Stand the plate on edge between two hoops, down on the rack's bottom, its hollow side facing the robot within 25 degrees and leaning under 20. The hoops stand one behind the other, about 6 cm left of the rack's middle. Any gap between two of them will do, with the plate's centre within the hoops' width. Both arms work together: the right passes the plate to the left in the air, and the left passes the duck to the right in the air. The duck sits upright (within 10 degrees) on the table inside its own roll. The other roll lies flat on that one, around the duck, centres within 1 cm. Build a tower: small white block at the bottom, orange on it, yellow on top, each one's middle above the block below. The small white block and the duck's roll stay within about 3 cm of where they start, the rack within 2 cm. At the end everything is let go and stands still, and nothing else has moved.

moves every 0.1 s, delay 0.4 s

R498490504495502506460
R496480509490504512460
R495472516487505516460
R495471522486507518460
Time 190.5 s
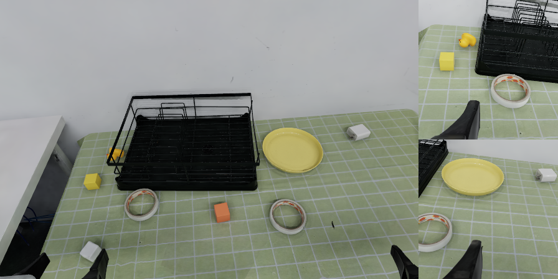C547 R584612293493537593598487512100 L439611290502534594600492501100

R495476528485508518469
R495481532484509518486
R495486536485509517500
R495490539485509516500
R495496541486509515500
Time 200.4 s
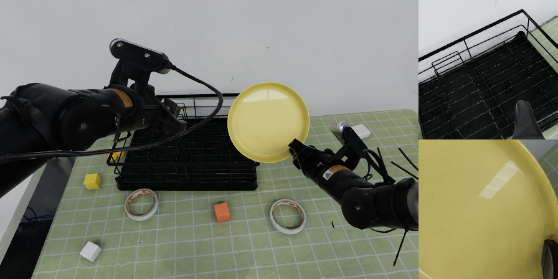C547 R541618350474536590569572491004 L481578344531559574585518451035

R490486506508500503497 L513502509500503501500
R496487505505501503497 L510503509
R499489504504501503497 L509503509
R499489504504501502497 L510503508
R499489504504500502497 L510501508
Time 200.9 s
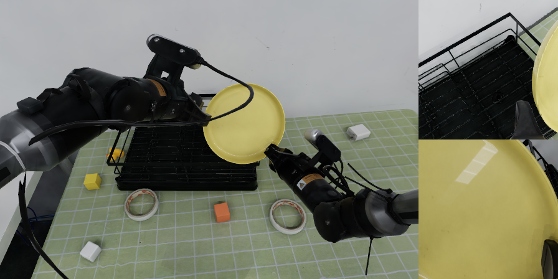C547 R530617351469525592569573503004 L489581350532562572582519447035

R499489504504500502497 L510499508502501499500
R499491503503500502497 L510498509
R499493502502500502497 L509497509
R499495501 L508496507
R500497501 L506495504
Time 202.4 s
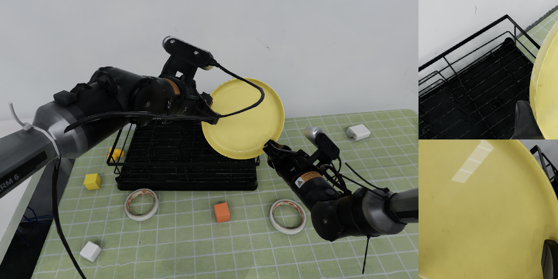C547 R530615352469522593567574505004 L493584354533562571581520445035

hold
L503506506
L505510511500499501500
L506512513
L504508509
L504506508
L504504507
L504505507
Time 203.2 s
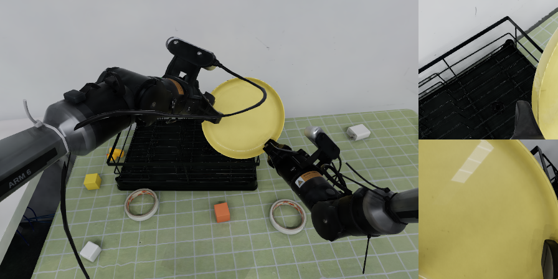C547 R530614352469521593567574505004 L494587357532562572581521445035

L503505507
L503505507
L503504507
L502504506
L501502504
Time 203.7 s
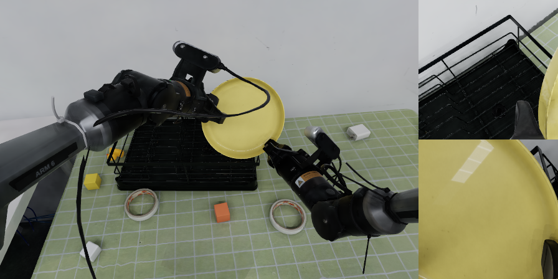C547 R530614352469521593567574505004 L496590360532562572581521446035

hold
hold
hold
hold
L499499500500499500466
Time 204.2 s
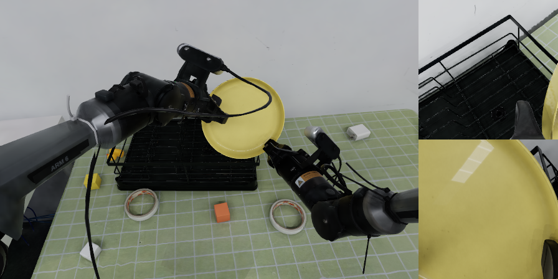C547 R530614352469521593567574505004 L497591362532562572581521445035

L499499500500499500466
L499500500500499500481
hold
hold
hold
hold
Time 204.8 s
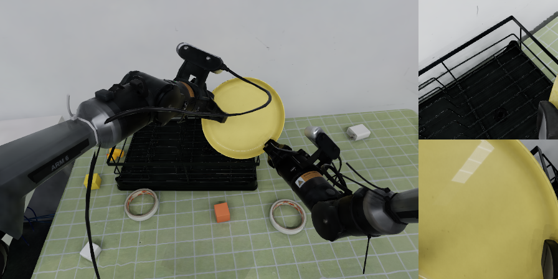C547 R530614352469521593567574505004 L496591363531562572581522446004

hold
hold
hold
R500500500500500500531
R500500500500500500531
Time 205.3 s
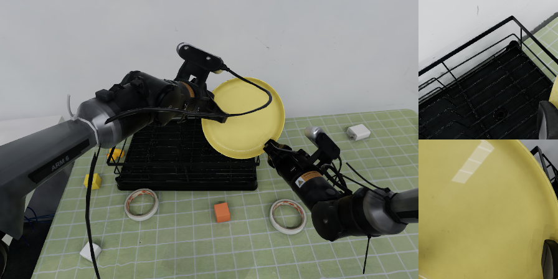C547 R530614352469521593567574505004 L496591363531562572582522446004

R499501500500500499522
R499504500
R499505500
R499504499
R499504499
R504502487
R508499474
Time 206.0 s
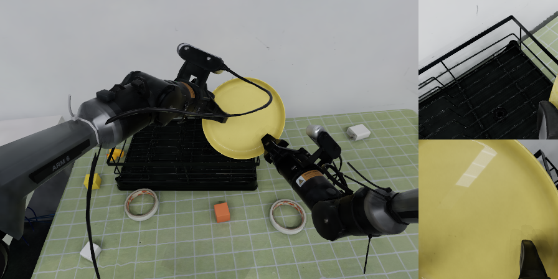C547 R530613353469519593566575506034 L497591362531562572582521446004

R516496467497501499500
R522493467496502498500
R531494478491504497500 L487497502505501503497
R537499486486505495500 L473494503509501507497
R541503490483505494500 L464489505513501509497
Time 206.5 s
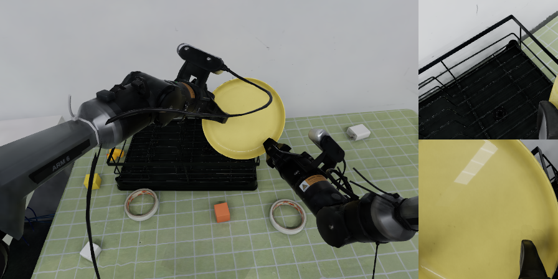C547 R532612347468521592567574506034 L497591362531562572582521446004

R542505490481504494500 L459482508517500509497
R542506487479502496500 L460478508518501509497
R540505484478501498500 L461478508518502509497
R535503481478497501500 L462479507517503509497
R531501477478495503500 L462480507517503509497
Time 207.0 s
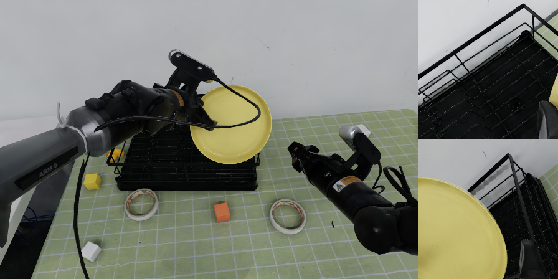C547 R546609341476537590571569491034 L487593363526559576578534447004

R524499473479491505500 L463481507516504510497
R516497471481487507500 L463481507516505512497
R504493470484484511500 L463483507516507513497
R497490470486483512500 L463485508515508513497
R495492478491488509500 L477488505511507508497
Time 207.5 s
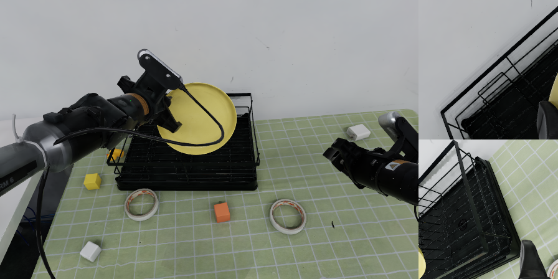C547 R562610333475563574573562472034 L470589365520547586570555454004

R492491480494488509500 L481493504508507507497
R492490482495489509500 L483497505507508507497
R491489482496489509500 L482500506507508507497
R492491487497492507500 L487502504504505504497
R493492489498494506500 L495508502502503502497
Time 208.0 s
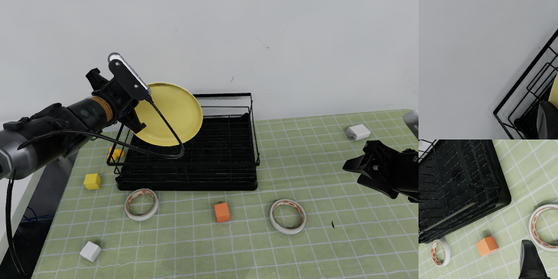C547 R564607324455570555570566473034 L455586368521537591555572458004

R493492491498494506500 L499511501
R493492491498494506500 L500512501
R493492491498495506500 L499511502
R494494492498496506500 L499509502
R494494493498496506500 L498507502
